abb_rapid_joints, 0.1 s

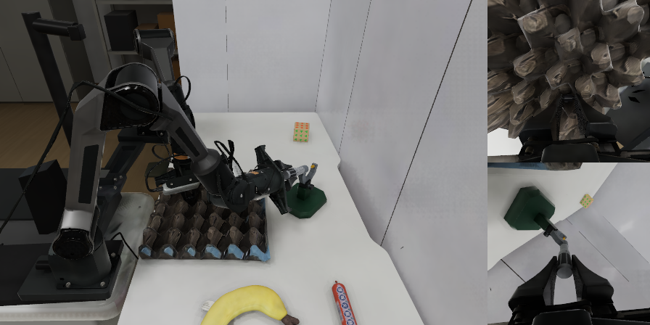R joints 10 110 -44 -44 -51 -116, 418 -97 148, 66 69 -31, -34 64 69, 24. L joints -65 120 -76 4 50 0, 158 -47 44, 1 0 -100, -93 -36 -1, 21. Camera 285 -711 598, 3 83 -56, 100 -3 0
T_ROB_R: MoveAbsJ [10.4,110.3,-44.4,-43.9,-51.1,-115.7], vmax, fine, tool0;
T_ROB_R: g_MoveTo 23.9;
T_ROB_L: MoveAbsJ [-65.4,119.9,-76.3,3.7,50.4,-0.2], vmax, fine, tool0;
T_ROB_L: g_MoveTo 21.0;

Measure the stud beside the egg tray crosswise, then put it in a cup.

T_ROB_R: g_MoveTo 16.5;
T_ROB_L: MoveAbsJ [-64.8,120.5,-74.8,3.8,48.3,-0.3], vmax, fine, tool0;
T_ROB_L: g_MoveTo 10.2;
